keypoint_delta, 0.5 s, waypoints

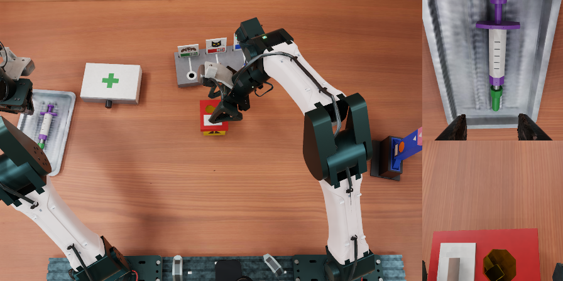R 0 816 360, -65 71 -25, -3 31 95, 82. L -447 777 337, -1 100 -8, 100 0 -9, 35. Camera 897, -1 95 32, 100 1 0

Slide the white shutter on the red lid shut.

R503502500497499505499497496 L500500500504500500495500501
